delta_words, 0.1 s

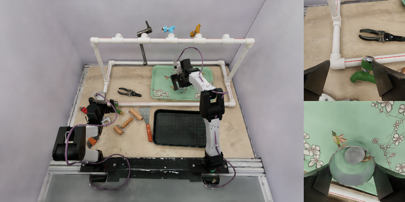R 182 945 673, -17 89 43, 94 0 35, 79. L -304 902 534, 8 25 97, 99 4 -9, 90. Camera 998, -2 86 51, 100 2 0

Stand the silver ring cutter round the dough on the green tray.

R right 2 down 8 away 2 tipaway 1 ccw 1 tipleft 1 close 13 L tipaway 0
